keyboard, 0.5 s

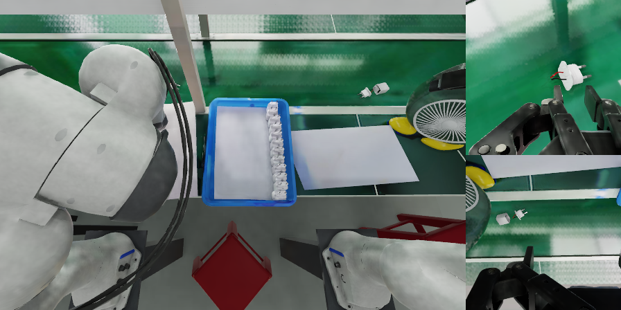R 445 327 266, -1 88 48, -100 -2 2, 87. L -286 664 542, 21 69 69, 89 15 -42, 29. Camera 725, 0 94 34, 100 0 0

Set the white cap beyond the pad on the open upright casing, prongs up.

L> d1
